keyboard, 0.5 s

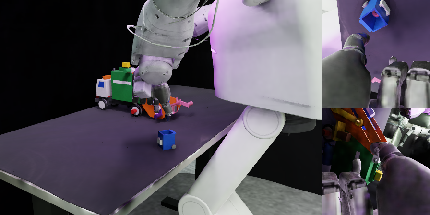R -12 155 1255, 2 54 -84, 76 -56 -34, 28, tips -40 -76 199, -36 -111 197, -18 -75 99, 1 -78 91, 19 -87 80. L -4 243 829, 11 99 11, -49 -4 87, 56, tips -50 64 200, -48 130 201, -17 75 101, 3 76 93, 21 82 84. Camera 338, 0 26 97, 100 0 0

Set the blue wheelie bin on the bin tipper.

R> z2 L> d6 f5 s10 e3 j4 z3
